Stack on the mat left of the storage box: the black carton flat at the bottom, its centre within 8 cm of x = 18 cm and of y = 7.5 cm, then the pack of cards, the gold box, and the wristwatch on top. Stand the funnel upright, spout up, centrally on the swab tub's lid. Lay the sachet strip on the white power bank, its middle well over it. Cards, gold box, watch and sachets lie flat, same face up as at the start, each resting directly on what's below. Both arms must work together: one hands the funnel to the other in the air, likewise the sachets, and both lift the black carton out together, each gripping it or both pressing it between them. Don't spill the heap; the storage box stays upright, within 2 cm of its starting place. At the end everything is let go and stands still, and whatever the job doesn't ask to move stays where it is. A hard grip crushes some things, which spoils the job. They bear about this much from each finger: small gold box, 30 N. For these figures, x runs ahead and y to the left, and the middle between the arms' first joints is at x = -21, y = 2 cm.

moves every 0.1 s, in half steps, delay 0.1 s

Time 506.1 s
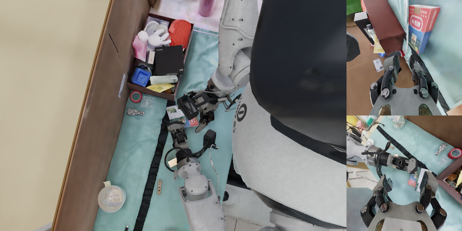C581 R512750283448565444446526580092e547665384 L501778291477545586502589454022e534697172

Le473494501
hold
hold
hold
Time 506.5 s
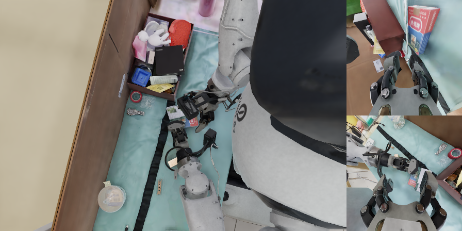C581 R512750283448565444446526580092e547665384 L501779291477545586502589454022e531697173

hold
hold
L497504505
L494508510
L493512519499502498500
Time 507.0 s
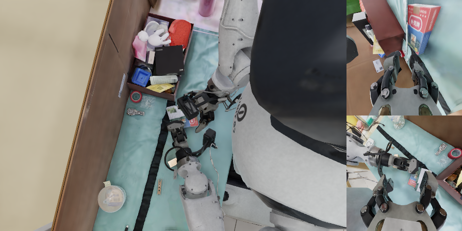C581 R512750283448565444446526580092e547665384 L501779292477545586502589454022e531697173

L490514523e466504528
L488512524e462502529
L492512523
L494512522
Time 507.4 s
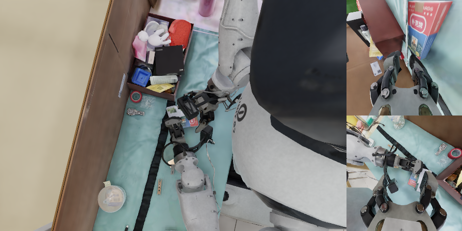C581 R512750283448565444446526580092e547665384 L499782297478545586502589454022e526698178

L494512522
L495506514
L499502504e485498506
L499504498500500500495e482494503
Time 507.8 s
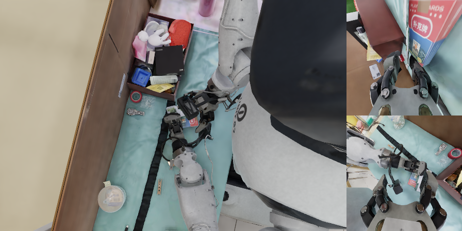C581 R512750283448565444446526580092e547665384 L498783299478545586502589454022e526699182

L499508496500502500495
L498510494500500500490
L500508494500500500491
L501504498500500500493
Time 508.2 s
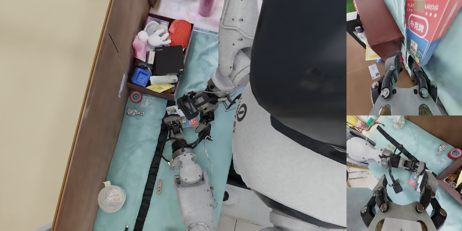C581 R512750283448565444446526580092e547665384 L498784299478545587502589454013e524699182

L502504499500500500495e490498503
L502502499500500500495e490498503
L500500500498500501495
hold
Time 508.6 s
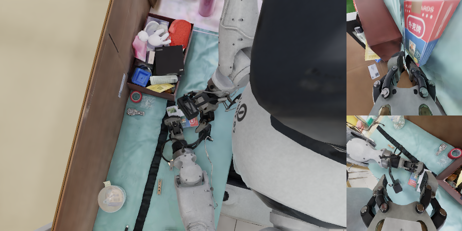C581 R512750283448565444446526580092e547665384 L499785299478545587502589455002e523699183

hold
hold
L498492494500500500505
L500482492
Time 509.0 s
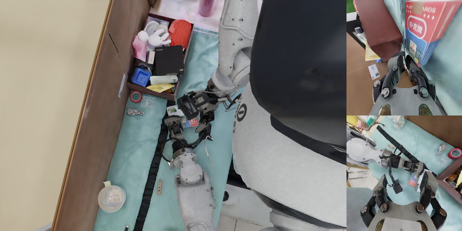C581 R512750283448565444446526580092e547665384 L499784298478545586502589454002e522698181

L499464488
L498452484
L487448466506492500500
L479448452510484499500
